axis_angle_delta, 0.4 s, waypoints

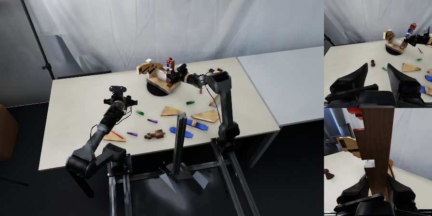R 500 -88 148, 74 62 -26, 65 -76 1, 36. L 244 219 266, 84 -17 -51, -21 -98 -3, 48. Camera -560 166 1146, 62 -12 -78, -18 -98 0

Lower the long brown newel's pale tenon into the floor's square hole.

right position: -0.4 -0.3 -2.1; rotation: -0.43 0.87 -0.23 2.7; gripper: 2.3
left position: 0.0 0.0 0.0; rotation: 0.29 0.32 -0.90 0.1; gripper: 4.8
